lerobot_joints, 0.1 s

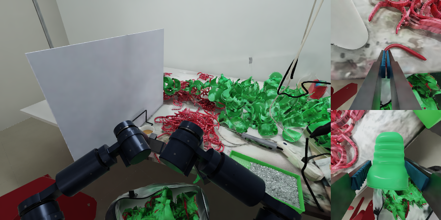R joints 155 -122 41 58 9 -119 -56, 547 -135 28, 34 -23 -91, -89 -38 -24, 61. L joints -133 -111 144 -71 -4 83 -35, 660 40 17, 52 -25 -82, -42 -91 0, 3. Torso joints 352. Base. Camera 140 2 557, 85 -1 -53, -2 -100 -1
{"right_j1.pos": 154.8, "right_j2.pos": -122.1, "right_j3.pos": 41.5, "right_j4.pos": 57.7, "right_j5.pos": 8.8, "right_j6.pos": -119.3, "right_j7.pos": -56.4, "right_grip.pos": 66, "left_j1.pos": -133.2, "left_j2.pos": -111.0, "left_j3.pos": 143.7, "left_j4.pos": -71.4, "left_j5.pos": -4.5, "left_j6.pos": 82.6, "left_j7.pos": -35.1, "left_grip.pos": 3, "t1.pos": 352.2, "forward.pos": 0.0, "left.pos": 0.0, "turn_left.pos": 0.0}

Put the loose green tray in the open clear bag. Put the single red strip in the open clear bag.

{"right_j1.pos": 156.4, "right_j2.pos": -122.7, "right_j3.pos": 42.2, "right_j4.pos": 57.7, "right_j5.pos": 9.4, "right_j6.pos": -120.8, "right_j7.pos": -56.3, "right_grip.pos": 22, "left_j1.pos": -133.8, "left_j2.pos": -111.2, "left_j3.pos": 143.7, "left_j4.pos": -71.8, "left_j5.pos": -4.7, "left_j6.pos": 83.6, "left_j7.pos": -35.1, "left_grip.pos": 0, "t1.pos": 352.2, "forward.pos": -0.2, "left.pos": 0.0, "turn_left.pos": 0.0}
